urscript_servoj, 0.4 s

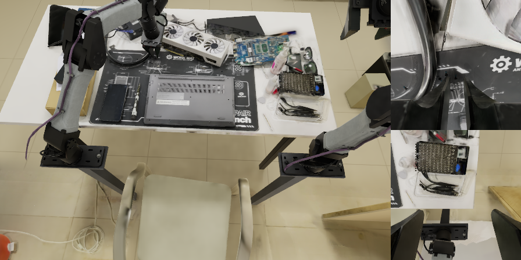R joints -10 86 111 -87 -4 -11, 276 -443 314, 47 -1 -88, 2 -100 2, 87. L joints -27 143 125 -59 -4 -18, 450 172 24, 24 -4 -97, -15 -99 1, 17. Camera -240 -13 773, 42 1 -91, 4 -100 1
servoj([-0.1810, 1.4941, 1.9288, -1.5228, -0.0769, -0.1867]) # right
rq_move(0) # right
servoj([-0.4673, 2.4889, 2.1792, -1.0304, -0.0687, -0.3097]) # left
rq_move(204) # left

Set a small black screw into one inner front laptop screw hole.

servoj([-0.4692, 2.5081, 2.1902, -1.0492, -0.0714, -0.3103]) # left
